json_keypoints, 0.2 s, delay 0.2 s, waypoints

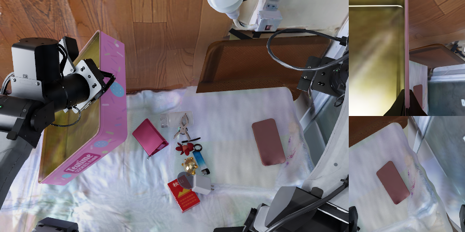R 241 -370 319, 40 -21 -89, -47 -88 -1, 97. L 300 97 317, 67 -51 -53, 6 -68 73, 2. Camera -116 -23 823, 53 -3 -85, -5 -100 0
{"right": {"points": [192.4, -345.6, 425.5, 268.1, -318.7, 318.9, 213.5, -422.2, 318.2]}, "left": {"points": [219.2, 158.2, 381.3, 300.6, 89.1, 325.5, 299.2, 104.0, 309.3]}}

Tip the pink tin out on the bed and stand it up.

{"right": {"points": [193.3, -344.5, 425.0, 269.0, -317.5, 318.0, 213.9, -422.1, 318.0]}, "left": {"points": [224.6, 158.7, 361.6, 302.7, 94.8, 295.9, 301.7, 110.1, 282.9]}}
